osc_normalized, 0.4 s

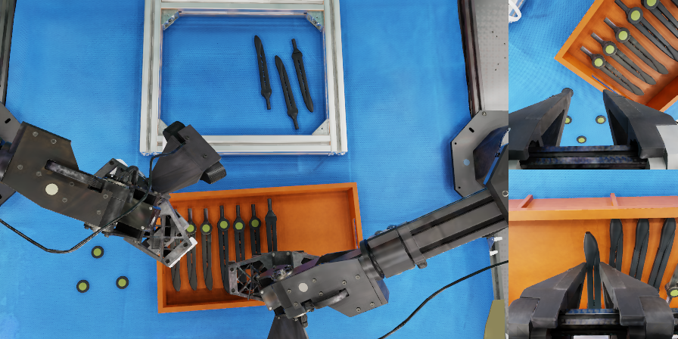R -175 -51 44, 11 0 -99, -7 100 0, 12. L -102 127 128, 5 -8 -100, -72 -69 2, 30. Camera -162 16 787, 19 -4 -98, 1 -100 4

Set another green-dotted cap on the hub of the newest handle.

[0.000, -0.003, -0.002, 0.000, 0.000, 0.000, 1.00, -0.087, 0.188, 0.002, -0.106, -0.068, -0.449, 0.04]
